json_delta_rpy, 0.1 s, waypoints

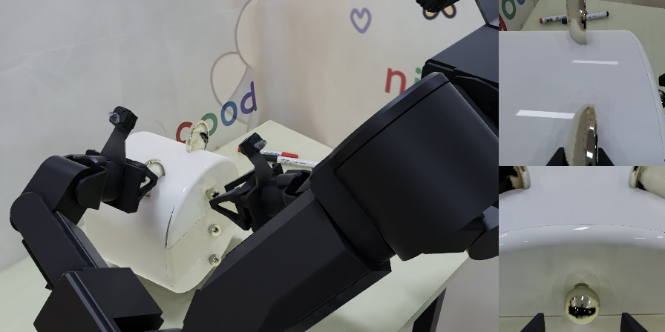R 394 50 193, 91 22 -35, 23 -97 0, 42. L 468 142 241, 17 -85 -50, -98 -20 0, 17. Camera -187 604 814, 56 -59 -57, -73 -69 0

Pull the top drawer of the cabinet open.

{"right": {"position": {"x": 13.4, "y": 4.8, "z": -3.0}, "rotation": {"roll": -0.1, "pitch": -0.3, "yaw": 0.4}, "grip": 0.36}, "left": {"position": {"x": -0.9, "y": -0.1, "z": 0.6}, "rotation": {"roll": 0.1, "pitch": 0.3, "yaw": 0.4}, "grip": 0.06}}
